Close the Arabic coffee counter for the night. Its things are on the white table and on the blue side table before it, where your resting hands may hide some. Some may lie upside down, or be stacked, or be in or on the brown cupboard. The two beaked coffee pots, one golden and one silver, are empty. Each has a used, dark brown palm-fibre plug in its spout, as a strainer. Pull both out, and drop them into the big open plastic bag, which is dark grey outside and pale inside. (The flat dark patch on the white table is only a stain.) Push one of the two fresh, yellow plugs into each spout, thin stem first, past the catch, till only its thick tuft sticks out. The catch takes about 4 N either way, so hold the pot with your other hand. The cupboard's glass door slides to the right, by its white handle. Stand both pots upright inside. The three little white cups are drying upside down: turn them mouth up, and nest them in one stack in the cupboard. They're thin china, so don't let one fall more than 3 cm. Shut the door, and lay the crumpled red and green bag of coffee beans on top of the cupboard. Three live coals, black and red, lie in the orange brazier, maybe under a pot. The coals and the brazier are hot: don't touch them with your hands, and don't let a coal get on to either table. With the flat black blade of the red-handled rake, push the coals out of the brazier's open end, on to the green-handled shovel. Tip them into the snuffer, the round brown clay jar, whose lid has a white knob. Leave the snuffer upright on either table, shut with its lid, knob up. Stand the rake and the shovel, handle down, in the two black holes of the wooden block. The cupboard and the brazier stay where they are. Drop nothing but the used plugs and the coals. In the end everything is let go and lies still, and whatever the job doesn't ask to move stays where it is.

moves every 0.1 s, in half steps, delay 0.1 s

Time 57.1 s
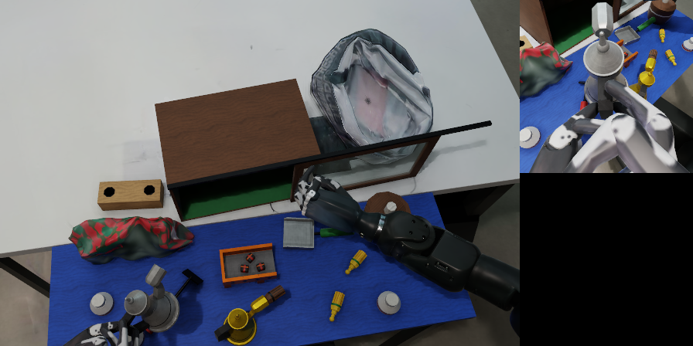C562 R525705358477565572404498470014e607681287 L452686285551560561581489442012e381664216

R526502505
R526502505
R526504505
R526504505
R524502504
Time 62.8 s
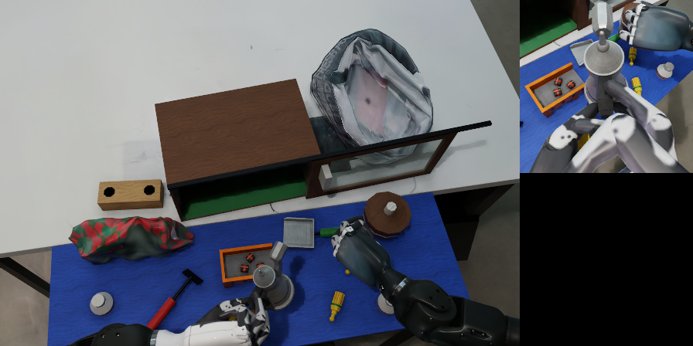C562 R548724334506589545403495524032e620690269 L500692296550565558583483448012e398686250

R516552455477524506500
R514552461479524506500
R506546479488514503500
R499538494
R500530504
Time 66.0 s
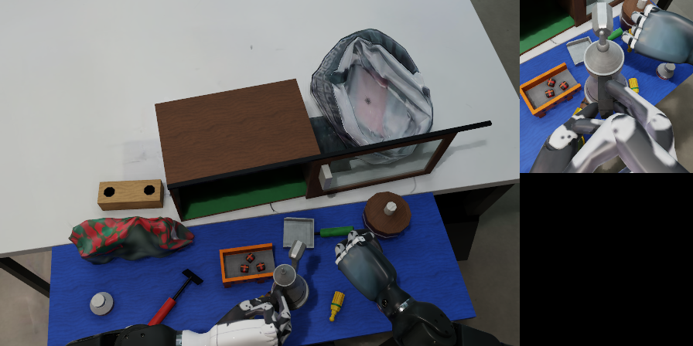C562 R546718331484585550411466530018e618699259 L507692296542570558586489451012e403682260

R475482489515494530490
R471486489515494530490 Le497480510
R474474497517494532490e464548458 Le497478512
R474468501519494532490e454554457
R468478495517494532490
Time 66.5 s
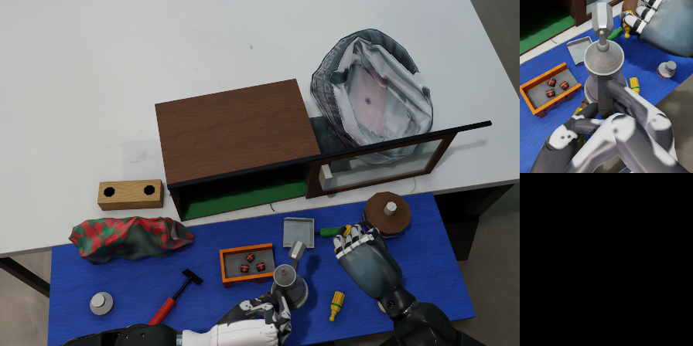C562 R541709332463570562420442518018e614707251 L507692296541570558586489451012e403680261

R466480497515494532490
R470468503517494534490e438546478
R471460509519494534490e428548479
R461468504517494534490 Le497486508
R455466504517492532490 Le497486508
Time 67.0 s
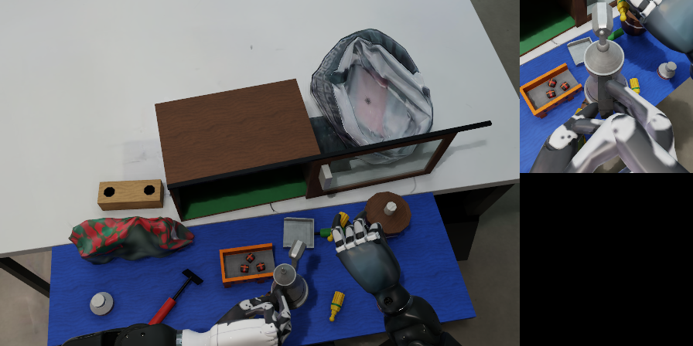C562 R536699334444545570438422501018e602716247 L507692296542570558586489451012e403679262

R461456508519492534490
R467452511521494532490e411532501
R477468508514498521490e421530490
R470482499510496523490
R468480495514492523490
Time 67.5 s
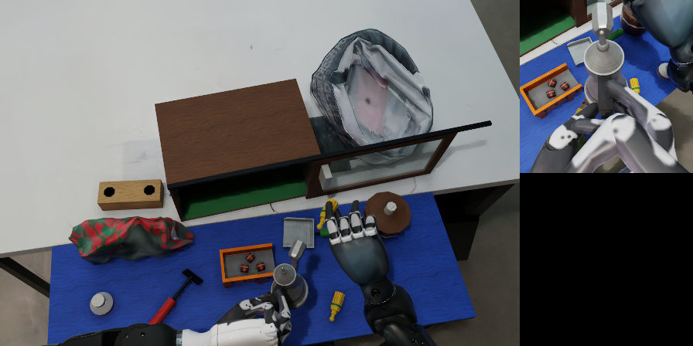C562 R530690336433521572457411486018e587722248 L507692296541570558586489451012e403678263

R476482500512494521490
R482482498512498519490e430514493
R483486492512498519490e427516485
R475496485508496521490
R477502488505496515490
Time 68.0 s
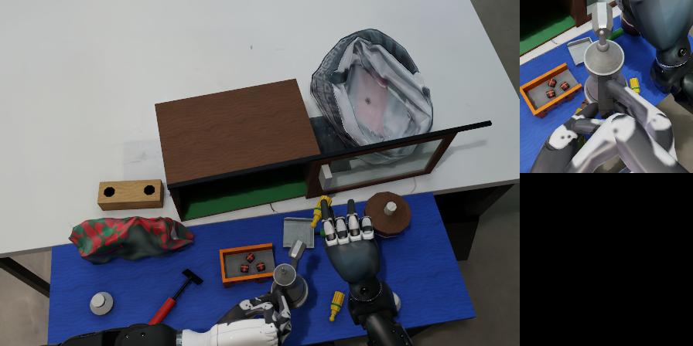C562 R526685335429501571472408474018e575724247 L507692296541570558586489451012e403678263

R487502489501498506490
R489502487
R493504485e476508476
R495504487e474508475
R495504491
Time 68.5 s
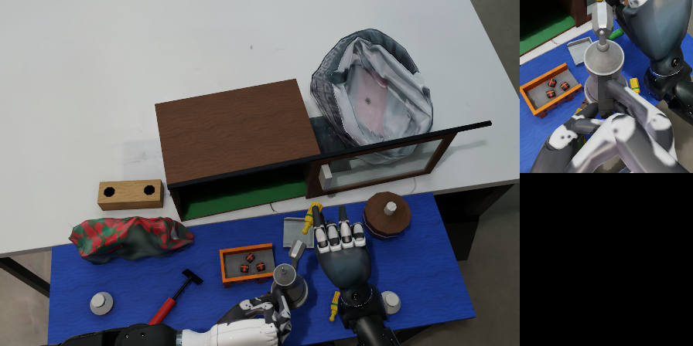C562 R523686333428498570476407473018e570725246 L507692296541570558586489451012e403678263

R493502493
R497500494
R498502496
R498502496
hold
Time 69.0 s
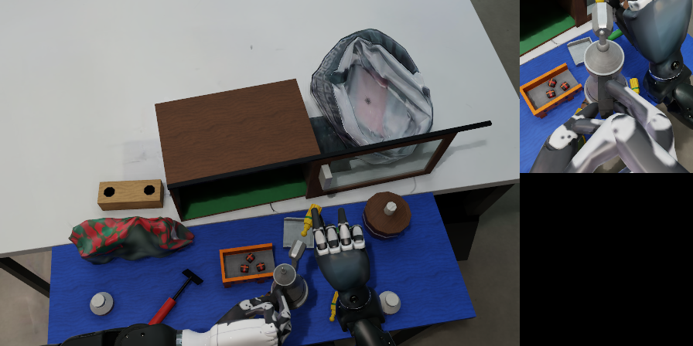C562 R523686332428498569477407473018e568726244 L507692296541570558586489451012e403678263

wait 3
R499498494496502502490
R497498488494502503490
R496500481
R494502481
R490504481
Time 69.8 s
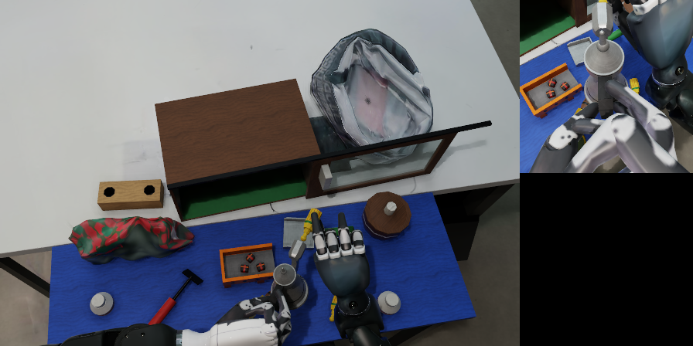C562 R522686329429498570478406474018e567727241 L507692296541570558586489451012e403678263

R490504483e480504476
R493504489e482502482
R495502491
R493502489
R495500489
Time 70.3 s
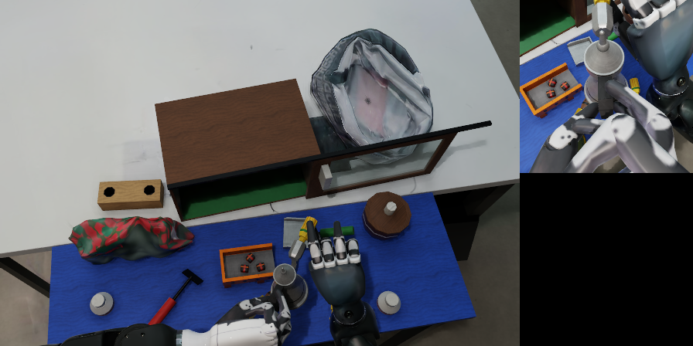C562 R521686326429498570478406475018e564727237 L507692296541570558586489451012e403678263

R493500487
R489500485
R487500487
R493500493
hold
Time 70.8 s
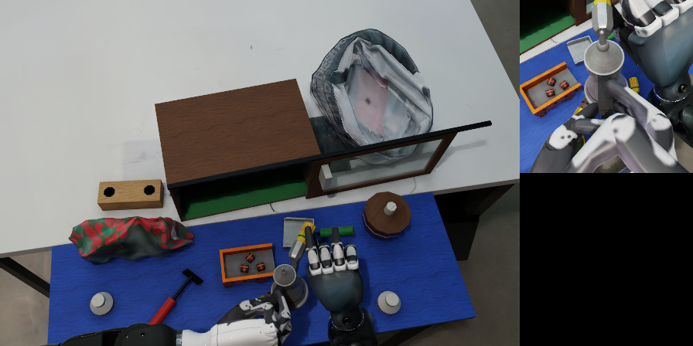C562 R520686324429498571478406476018e563727235 L507693296542571557586489451012e403678263

hold
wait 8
R498500498500500500524
R498500498500500500524
R500502500500500500514
R508500505
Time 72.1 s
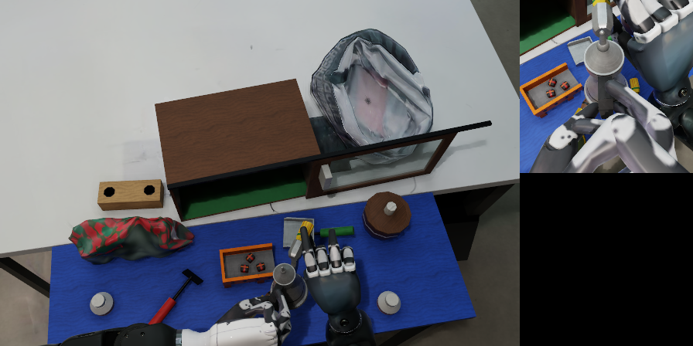C562 R518686323428499570478406475032e563728234 L507692296541571557587489451012e403678263

R506500503
R504500502
hold
R511502493
R519508486
R528514479
R534520477
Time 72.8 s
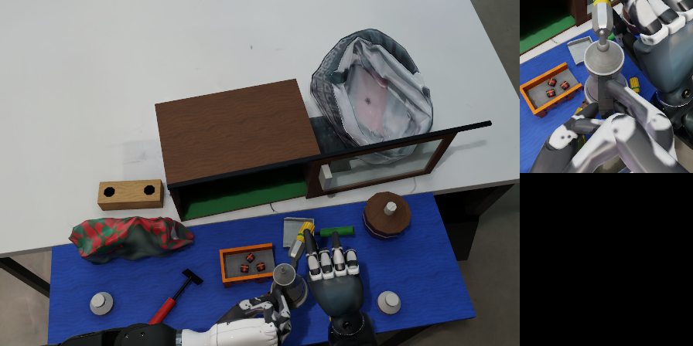C562 R520687322429498570479406475032e564728233 L507692296541571557587489451012e402677262

R536512481 L480506522498490504492
R537504488 L461514544495478506492
R531498491 L459514546495478506492
R531498491 L461520546495476506492
R533496491 L463526553495472506492
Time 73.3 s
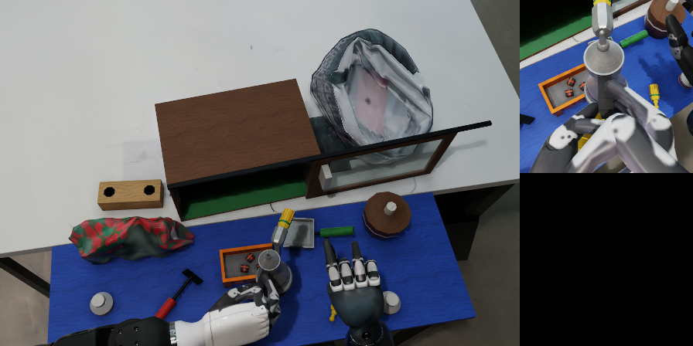C562 R528687318429497570479406474032e570728228 L501695303532573561592491462012e401677261

R529498493 L470524543495478506492
R517502496 L472528543498478504492
R506504501 L469530549498476504492
R502504502 L471532547498476504492
L471532549500478504492
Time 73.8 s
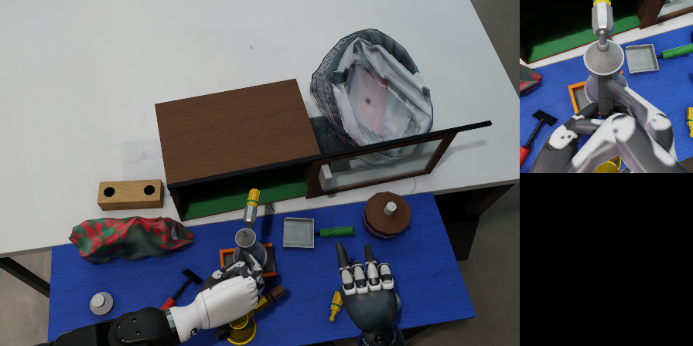C562 R532686317429497570478406474032e573728227 L493702315514576563598496483012e401679261

L473530554500478504492
L475528550500480502492
L475526552502480502492
L472528558502480502492
L480520544500484502492
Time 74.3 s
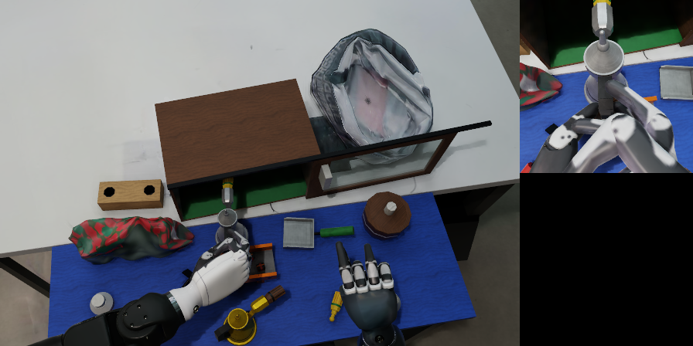C562 R532686317429498570478406475032e573728227 L486709328500576565600499500012e404682262

L479516548502484502492
L478516558504484502492
L481512550504486502492
L481510552502486500492
L478512560502484500492
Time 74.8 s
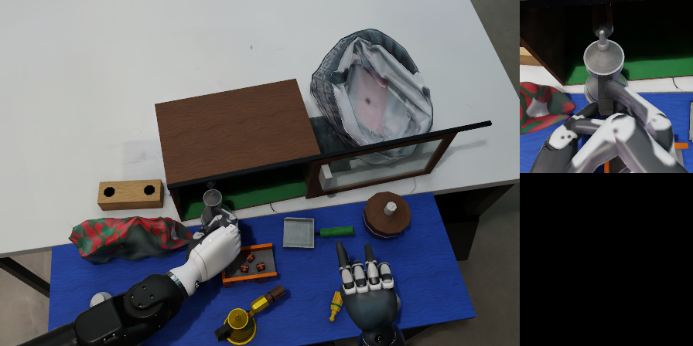C562 R532686317429498570478406475032e573728227 L480714340489575565599502514012e409685264

L481510552502486500492
L485508547502488500492
L488508545504488500492
L488506543504488500492
L489504533502492500492
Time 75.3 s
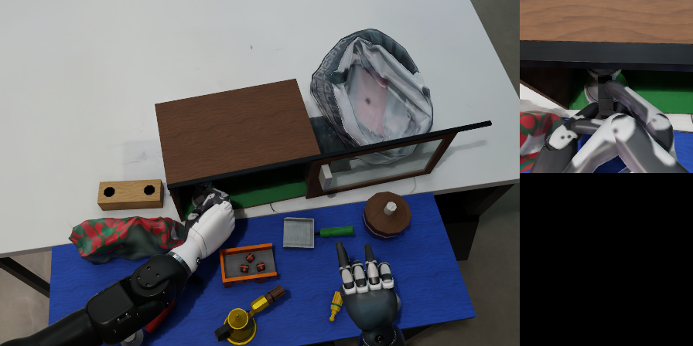C562 R532686317429498570478406475032e573728227 L474718353479574564596503527012e414687268

L492506523502492500492
L494508518502490500492
L497512514500490500492
L497512512500492500492
L497506508
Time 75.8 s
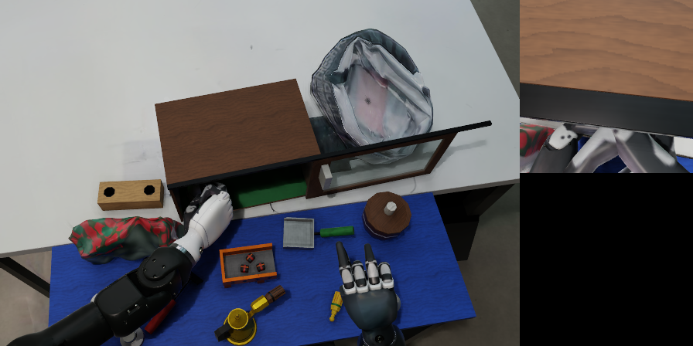C562 R532686317429498570478406475032e573728227 L473720357475573563594504533012e418689269

L500508502
L500512500
L500516500
L500514500
L502508498500502500528
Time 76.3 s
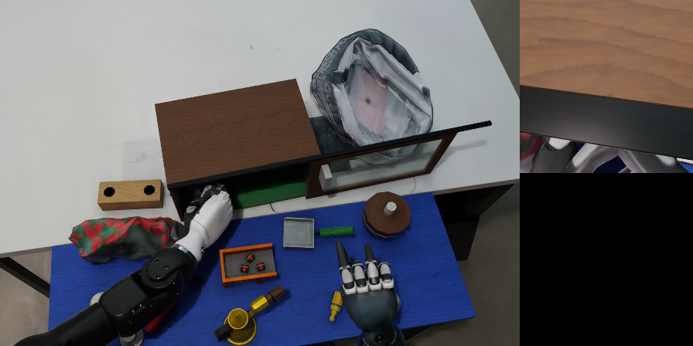C562 R532686317429498570478406475033e573728227 L472723358474573563594503535012e419690269

L502504498498502500528
L500506498498500500516
L498504498
L498506498
L500504498
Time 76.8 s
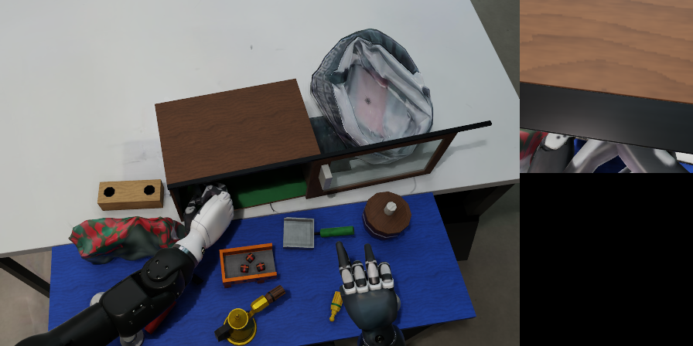C562 R532686317429498570478406475033e573728227 L473722358475573564594503534030e419690269

L500504500
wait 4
L501480490
L502458482
L505460470502514500500
L502470464502528502500
L497480447500534502493
L494482435500534502493
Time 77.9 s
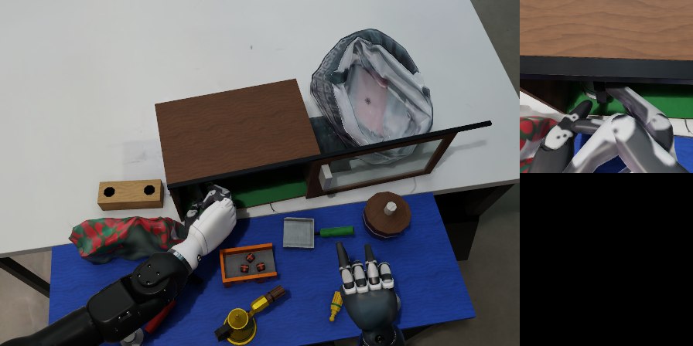C562 R532686317429498570478406475033e573728227 L476715351484572567598501521030e413686267

L493490453500522502500
L491492451498520504500
L500486440498526504500
L500484442498524502500
L496482443498522502500
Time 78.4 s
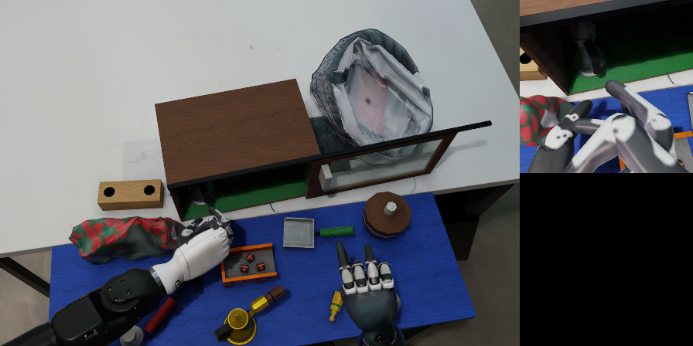C562 R532686317429498570478406475033e573728227 L477710337500572569600502497028e403680261

L498478436498526502500
L498480441498524504500
L496482441500524504500
L500478436500528502500
L500480442498524502500
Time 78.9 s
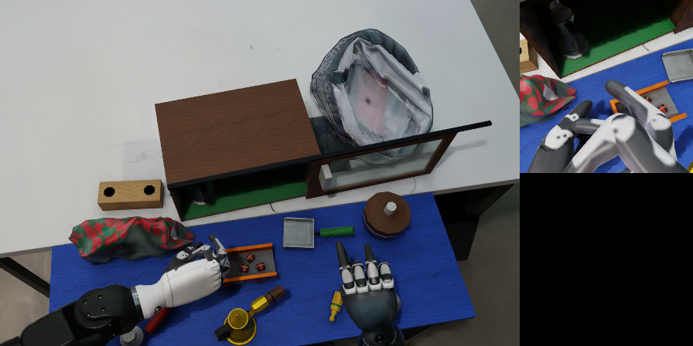C562 R532686317429498570478406475033e573728227 L479705320517573566596502472028e395672255

L498482441500524504500
L501486434500530504500
L498490443500524504500
L497496445500524504500
L501500434498532502500e486492477
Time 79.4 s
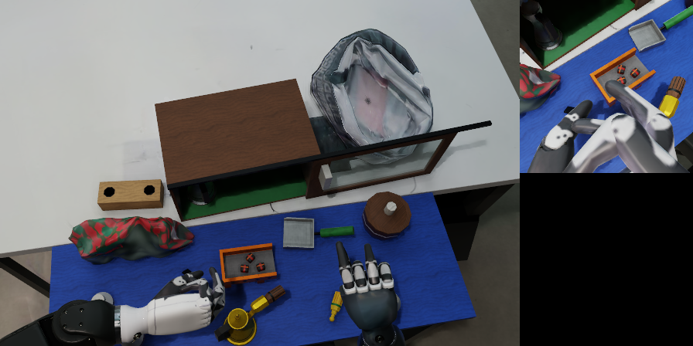C562 R532686317429498570478406475033e573728227 L480701306530574560588503453028e390667250

L499502452498522502500e490498481
L498520456498522502500
L502532444498532502500
L500526462498520502500
L498534478498516502500
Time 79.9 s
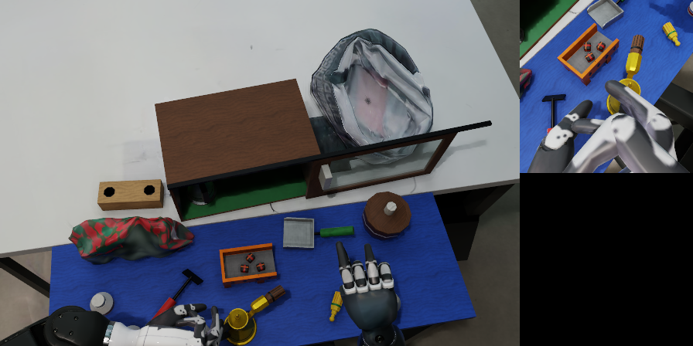C562 R532686317429498570478406475033e573728227 L480704292543575550573504432028e389667248

L498540480500522502500
L500544480498520502500
L502534484498514500500
L503528490498512500500
L502526496500512502500
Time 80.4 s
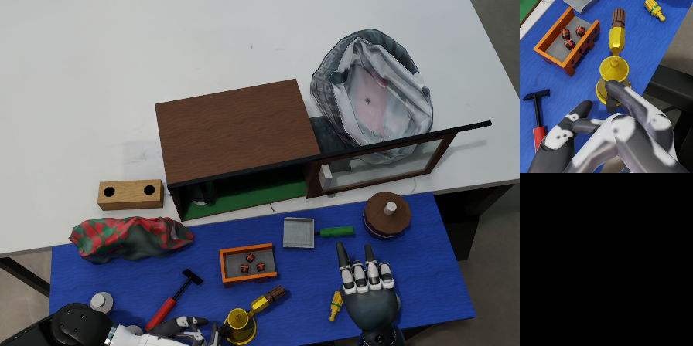C562 R532686317429498570478406475033e573728227 L480713288549576542561504421028e391670250

L504522500500512502500
L504518500500510500500
L504514502500508500500
L502516500500508500500
L502516500502508500500
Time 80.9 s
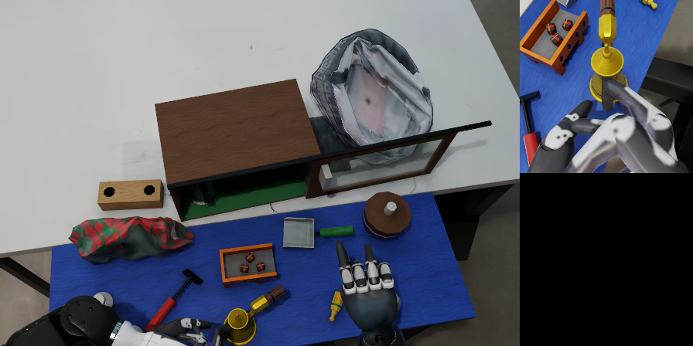C562 R532686317429498570478406475033e573728227 L481717287552576538554504416028e393673252

L502512500500506500500
L502506500e505494513
Le501490508
hold
hold
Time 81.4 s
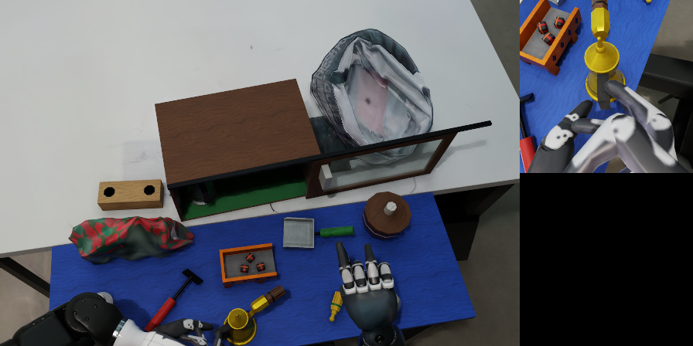C562 R532686317429498570478406475033e573728227 L481719287553576536551505414028e395674254

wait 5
L506514505
L511526509
L514530505
L512528499
L506518497500502502474
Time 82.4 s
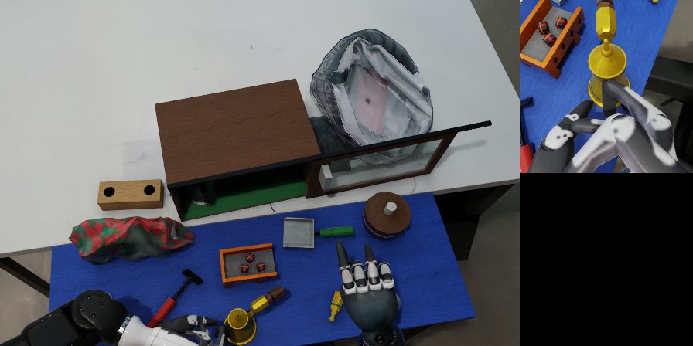C562 R532686317429498570478406475033e573728227 L483723289553576537552505415028e397676256

L504508496500502502474
L500502498500500500492
L500502498500500500492
L500502498500500500492
L500490498
L500476500
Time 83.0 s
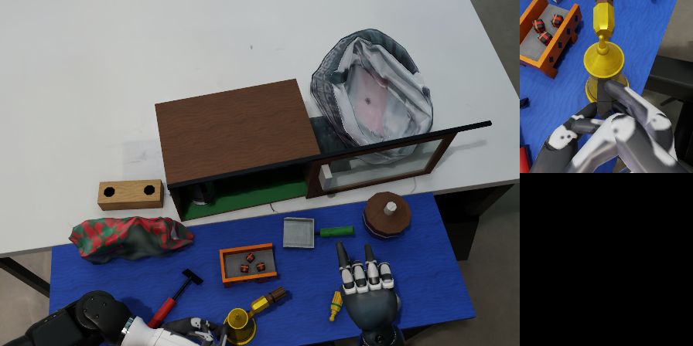C562 R532686317429498570478406475033e573728227 L483724289553576537552505415011e397676256

L500460500
L498450504
L499462506
L499480506
L502492502
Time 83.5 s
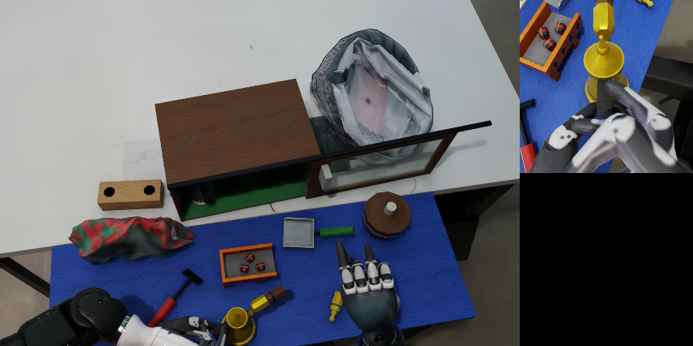C562 R532686317429498570478406475033e573728227 L483718288552577536552505414011e396673256

L502492500
L500494500
hold
hold
hold
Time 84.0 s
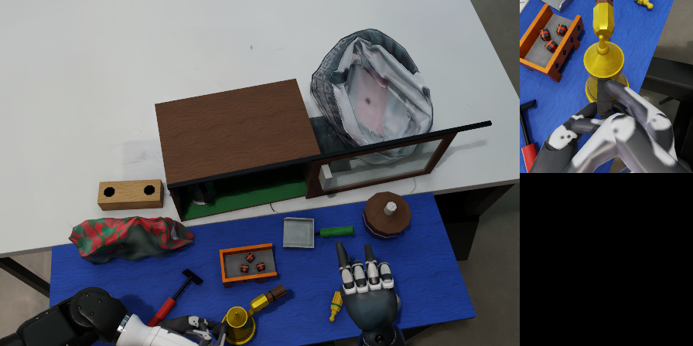C562 R532686317429498570478406475033e573728227 L483718289553577536552505414012e396673257

hold
L522486518496490496492
L543474536495480491492
L539476530499486494492
L542474526499488492492
L545468537497482492492
L545468537497482492492
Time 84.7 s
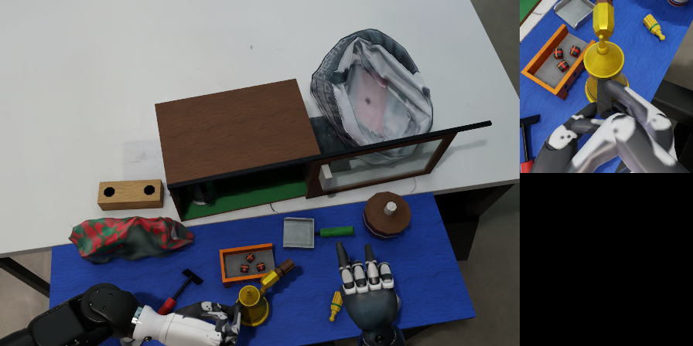C562 R532686317429498570478406475033e573728227 L490712297551576542564499423012e398674259

R492510517490500503496 L547468533499484490492
R485520535479500508500 L551468537497480490492
R482518536479498510500 L547468533497484490492
R480514536479498510500 L543470528499486492492
R483514534481498510500 L539474528499486494492
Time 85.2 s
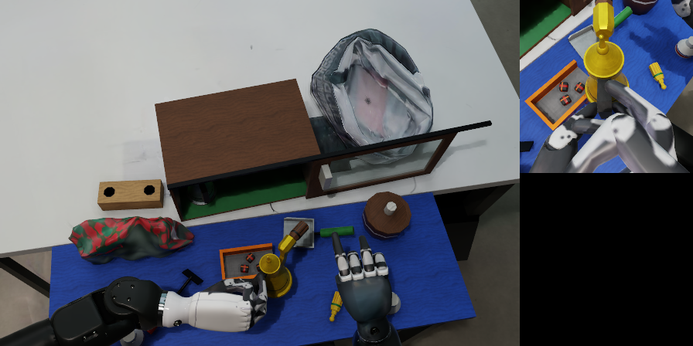C562 R531691322429505570482402488033e571728228 L501705306548573548577492436012e403676264

R483510528483498508500 L536476524499488494492
R485508525485500507500 L530480517499492494492
R490502515493500505500 L517488508
R491500513495498506500 L508496501
R490504517494498503500
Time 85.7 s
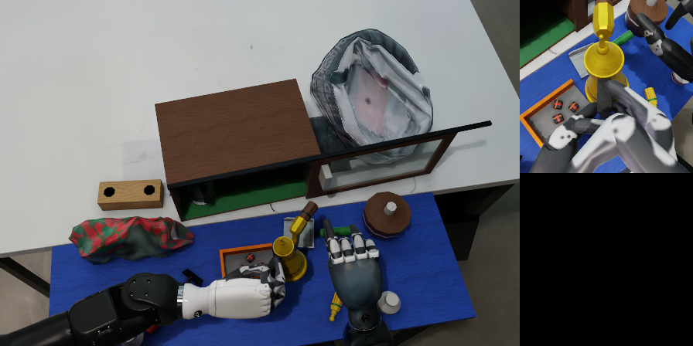C562 R528694328428510569487401500033e567728230 L507701311547572551581488443012e407678267

R488504517492500503500
R488502515492500503500
R489502513493500505500
R491500513493500505500
R490502515494498503500
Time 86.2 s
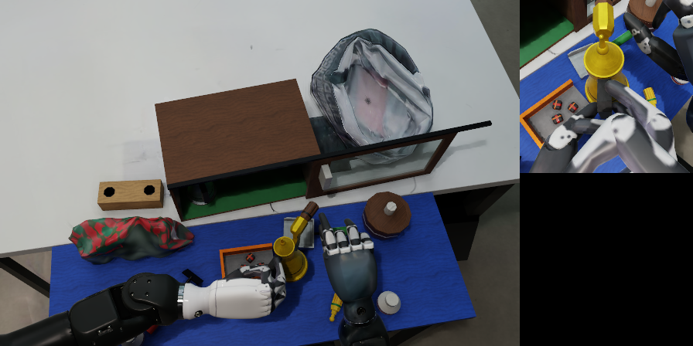C562 R526695331428513568489401506033e565728232 L507701311547572551581487443012e407678267

R493500511e503498512
R495498506
R498498504
hold
hold
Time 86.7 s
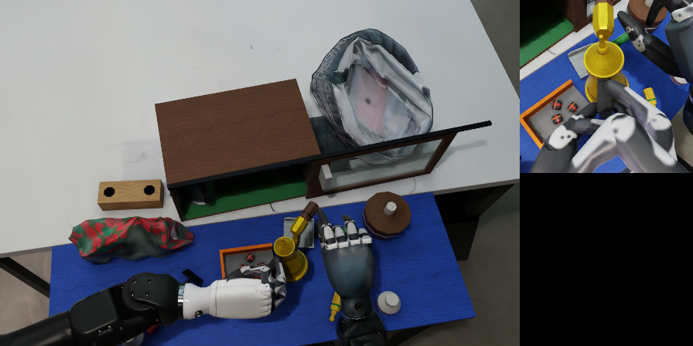C562 R526695333427513567490401508033e564728234 L507700311547572551581487443012e407678267

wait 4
R491502509
R480504520500502502500
R478500520
R478494516
R487492509504500500474
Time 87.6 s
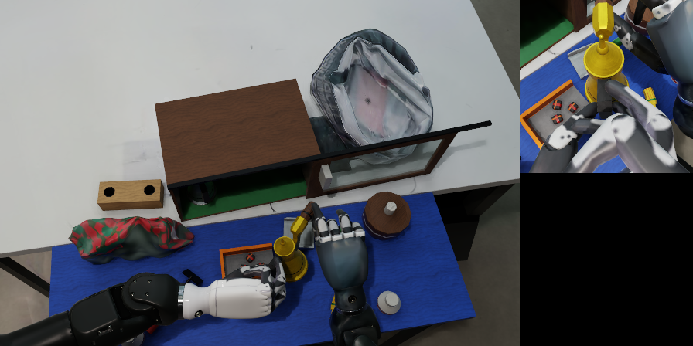C562 R523697337428514568491401510033e562727237 L507701311547572551581487443012e407678267

R494494503504500500474
R496498500502500500492 L500496502
R498498498502500500492
R498498498500500500492
R505500509
R514498519
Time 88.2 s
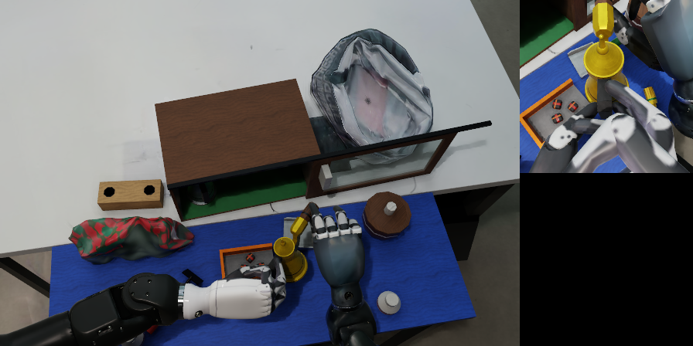C562 R522696337428512568491401509017e562727238 L507701311547572551581488443012e407678267

R510500517
R514498519
R518500522 L502500496
R520500522 L502502496
R511500513
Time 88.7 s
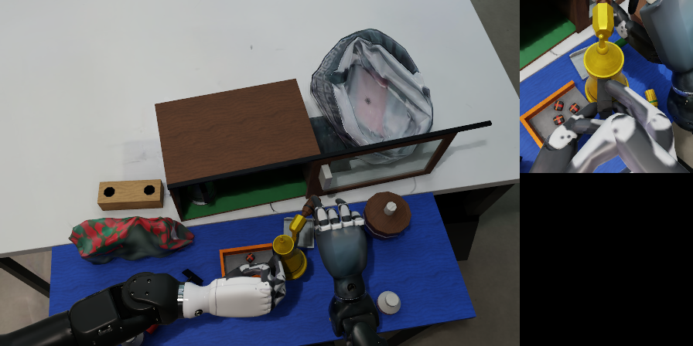C562 R524696342428512568491401509017e563726242 L507700312547572551581487443012e407678267

R509500511
R511496511
R511494513
R511496513
R509496511
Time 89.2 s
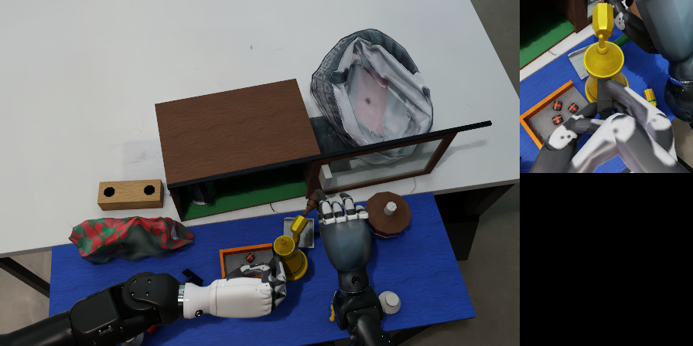C562 R526696344428513568491401509017e564726244 L507700311547572551581487443012e407678267

R505496507
R504496502
R502496500
R502496500
R502496500
R502496500
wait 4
R505476529490504497490
R508452559479508492490
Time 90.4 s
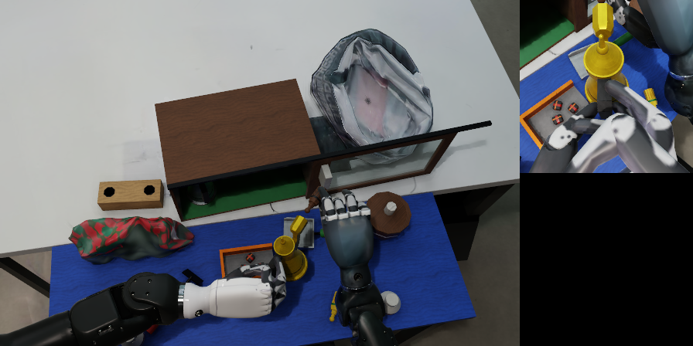C562 R527696346428515568490401511017e564725246 L507701311547572551581487443012e408678268

R509436569479508492490
R509434567483508492490
R510446559485506490490
R510456563481506490490
R511466571475506489490
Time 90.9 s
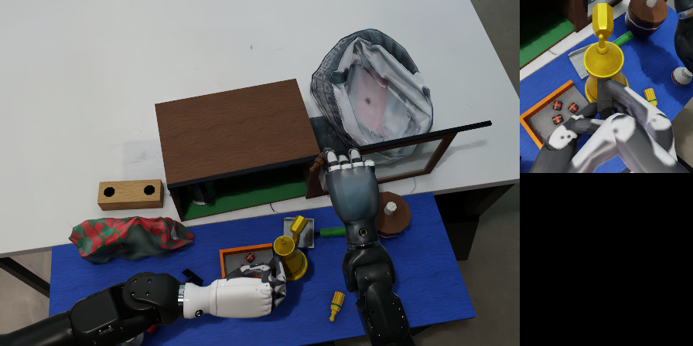C562 R530688361434535567485407533017e564720260 L507701311547572551581487443012e408678268

R507470553485504492490
R509472553483504492490
R512488563471506491490
R519486570469506489490
R517480568471506489490
